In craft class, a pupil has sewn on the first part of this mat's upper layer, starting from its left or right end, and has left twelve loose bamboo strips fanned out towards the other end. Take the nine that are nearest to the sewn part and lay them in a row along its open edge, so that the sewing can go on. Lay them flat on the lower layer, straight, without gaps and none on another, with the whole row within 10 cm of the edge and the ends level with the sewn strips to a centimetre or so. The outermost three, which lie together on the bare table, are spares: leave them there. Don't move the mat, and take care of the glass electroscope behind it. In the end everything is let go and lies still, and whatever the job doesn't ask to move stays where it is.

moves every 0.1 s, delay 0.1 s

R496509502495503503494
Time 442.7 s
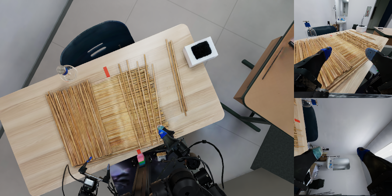C588 R515746224430490571501401487091e576739141 L445804178537497593593497463091e451762112

R492517504491506506493
R488523506488508509488
R487526506486509510491
R487527506485509510487
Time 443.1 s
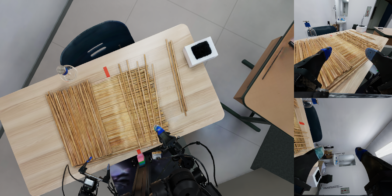C588 R511754226439494579512401502078e572745140 L445804178537497593593497463091e451762112

R487527506486509509491
R486526507486509509487
R486527507486508510491
R486526506486508510487
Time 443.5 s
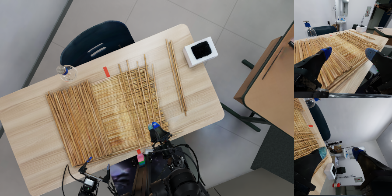C588 R506765229450503586526405519062e563753139 L445804178537497593593497463091e451762112

R487528506485509510491
R486527506486509510487e484516508
R486527506486509509491e488516512
R485527506486508509487
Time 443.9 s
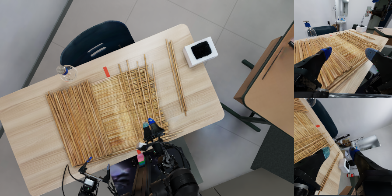C588 R502776231461516591542415533046e554759141 L445804178537497593593497463091e451762112

R485526506486509510491
R485527506486509510487e483514512
R485527506486508510491e487513516
R486526506487508509487
